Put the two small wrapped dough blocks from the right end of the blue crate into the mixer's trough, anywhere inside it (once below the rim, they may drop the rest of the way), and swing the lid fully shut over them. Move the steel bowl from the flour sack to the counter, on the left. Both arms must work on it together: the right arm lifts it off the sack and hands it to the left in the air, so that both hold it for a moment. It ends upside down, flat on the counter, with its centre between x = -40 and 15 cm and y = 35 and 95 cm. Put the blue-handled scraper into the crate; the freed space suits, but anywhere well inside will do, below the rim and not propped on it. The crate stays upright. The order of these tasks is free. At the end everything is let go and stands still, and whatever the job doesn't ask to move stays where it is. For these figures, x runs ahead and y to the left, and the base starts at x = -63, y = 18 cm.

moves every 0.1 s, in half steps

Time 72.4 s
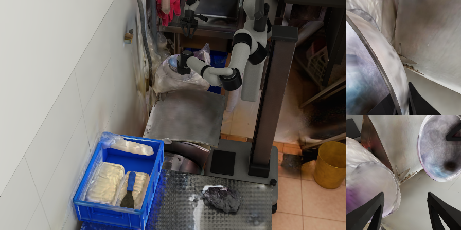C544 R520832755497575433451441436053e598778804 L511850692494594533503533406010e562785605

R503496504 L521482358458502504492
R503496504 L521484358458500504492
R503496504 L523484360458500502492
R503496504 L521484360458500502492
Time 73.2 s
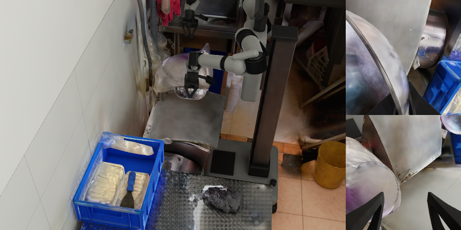C544 R520832756497575434451441436053e599777804 L519846639492597477499477403010e584764604

L503498349452500503492
L501500349449500501492
L502508351449500501492
L500512354449500501492
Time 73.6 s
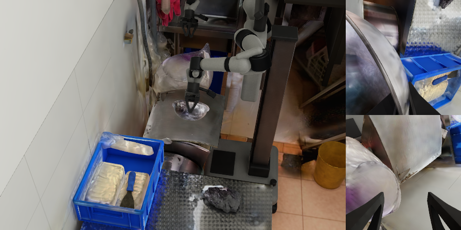C544 R520832756497575434451441436053e599777804 L519846611489584446499446416010e588762604

L496516352449500501492
L492518355447500499492
L488522356447498499492e476532490
L485526360447500501492
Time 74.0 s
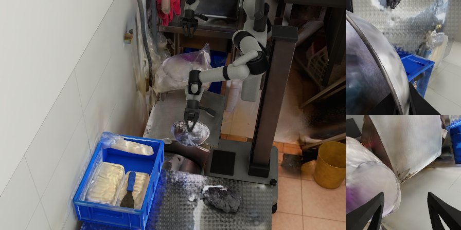C544 R520832756497575434451441436053e599777804 L518850582490559420499420440010e584766603

L473526371448504503492
L467524372446504504492
L476534368445500500492
L477534372447502499492
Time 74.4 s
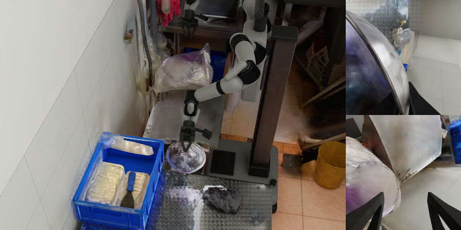C544 R520832756497575434451441436053e598777804 L512854559487531406501405469010e577775601

L475530387453502500492
L481526396457502500492
L484522424467502500492
L492520445475502498492
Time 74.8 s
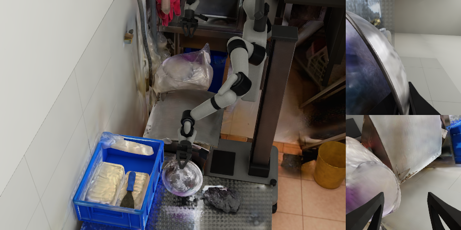C544 R520832756497575434451441436053e598777804 L508859538486501401501400499010e569791600

L493518461482500499492
L492514465484500501492
L493518471486502501492
L497524474488502500492
